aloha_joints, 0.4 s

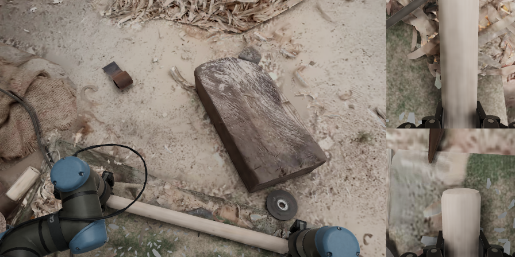R joints -76 -71 -151 -47 92 104, 281 -289 49, 0 1 -100, -100 0 0, 38. L joints -56 -68 -150 -53 90 -56, 280 259 57, 0 1 -100, 100 0 0, 36. Camera 188 -30 1001, 37 9 -92, 25 -97 0
[-0.976, -1.195, -2.619, -0.917, 1.565, -0.977, 0.41, -1.325, -1.245, -2.635, -0.813, 1.604, 1.818, 0.43]

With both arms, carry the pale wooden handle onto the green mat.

[-0.985, -1.196, -2.621, -0.909, 1.573, -0.986, 0.86, -1.326, -1.244, -2.635, -0.813, 1.604, 1.815, 0.89]
